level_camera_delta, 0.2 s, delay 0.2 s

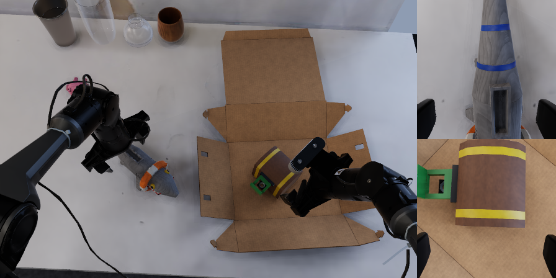R 214 762 270, -31 89 32, 72 0 69, 96. L -176 770 341, 3 100 4, 69 -5 72, 87. Camera 857, 2 90 44, 100 -2 0

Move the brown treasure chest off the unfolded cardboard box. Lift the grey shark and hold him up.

R501502501500502501501 L514492503501493500501
